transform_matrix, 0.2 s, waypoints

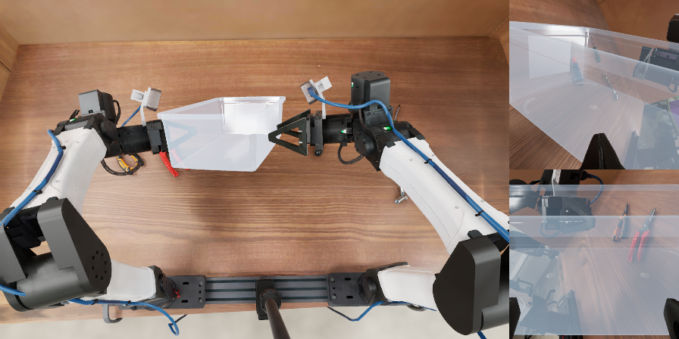R 317 -25 239, 8 97 -25, 58 -25 -78, 95. L 340 164 203, 27 -92 -27, -43 -37 82, 0. Camera 62 30 788, 31 -1 -95, -2 -100 0
right matrix: 0.814 0.576 0.076 0.317 0.085 -0.247 0.965 -0.025 0.575 -0.779 -0.250 0.239; gripper: 0.095
left matrix: 0.860 -0.434 0.270 0.340 0.106 -0.366 -0.924 0.164 0.500 0.823 -0.269 0.203; gripper: 0.000

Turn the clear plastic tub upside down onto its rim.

right matrix: 0.979 0.206 -0.009 0.325 0.059 -0.237 0.970 -0.015 0.198 -0.950 -0.244 0.259
left matrix: 0.959 -0.147 0.241 0.318 0.203 -0.230 -0.952 0.143 0.195 0.962 -0.190 0.236
